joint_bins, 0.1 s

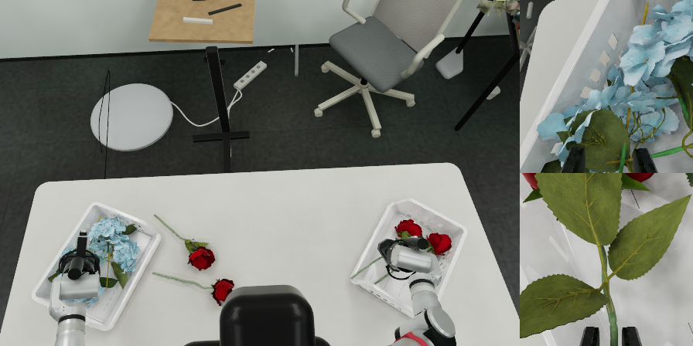R joints -33 -55 22 -49 -72 43 -46, 390 -493 56, 33 0 -94, -82 -49 -29, 15. L joints -18 52 1 -67 34 35 94, 403 591 130, 57 33 -76, 6 -93 -36, 35. Camera 44 -10 1417, 46 -2 -89, -4 -100 0

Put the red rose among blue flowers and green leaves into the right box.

128 128 129 126 131 127 131 102 128 128 128 128 128 128 128 103
